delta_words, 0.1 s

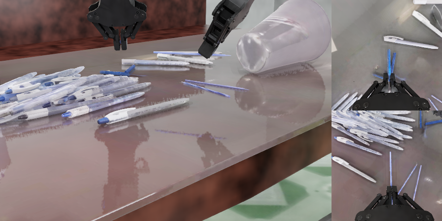R 52 98 573, -51 85 16, 33 2 94, 1. L -74 112 722, 2 91 42, 100 -1 -2, 4. Camera 160, 0 30 95, 100 1 0

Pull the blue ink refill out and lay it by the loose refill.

R left 2 down 1 away 5 tipaway 1 cw 3 close 1 L left 6 down 12 near 2 tipnear 1 ccw 1 tipleft 1 close 4
